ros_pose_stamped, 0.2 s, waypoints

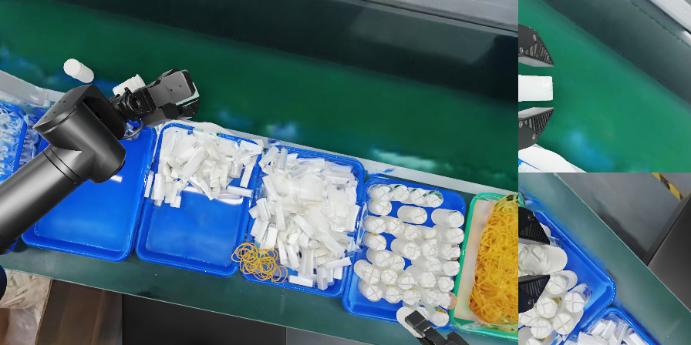R 135 -504 194, 1 -1 -100, 83 56 0, 37. L 644 -26 78, 40 -29 -87, -89 -35 -30, 52. Camera 424 -180 920, 3 -1 -100, -1 -100 1
right_pose: {position: {x: 0.1353, y: -0.5045, z: 0.1942}, orientation: {x: 0.469, y: 0.883, z: -0.003, w: 0.007}}
right_gripper: {position: 0.0372}
left_pose: {position: {x: 0.6443, y: -0.0260, z: 0.0784}, orientation: {x: -0.781, y: 0.569, z: -0.256, w: 0.004}}
left_gripper: {position: 0.0521}

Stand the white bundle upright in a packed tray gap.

right_pose: {position: {x: 0.1343, y: -0.5033, z: 0.1879}, orientation: {x: 0.469, y: 0.883, z: -0.002, w: 0.005}}
right_gripper: {position: 0.0264}
left_pose: {position: {x: 0.6442, y: -0.0230, z: 0.0721}, orientation: {x: -0.785, y: 0.566, z: -0.252, w: 0.003}}
left_gripper: {position: 0.0519}
